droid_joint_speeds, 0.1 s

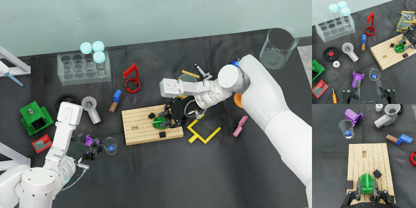R joints 67 12 -85 -32 35 -2 65, 539 -5 51, -3 71 -70, 100 5 1, 25. L joints -54 77 70 -125 -99 31 30, 446 205 171, 66 -27 -70, -38 -93 0, 34. Camera 86 69 1083, 44 -5 -90, -11 -99 0

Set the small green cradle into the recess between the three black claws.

[0.01, 0.03, 0.00, -0.06, 0.00, 0.03, -0.01, 1.00, 0.00, 0.00, 0.00, 0.00, 0.00, 0.00, 0.00, 0.52]
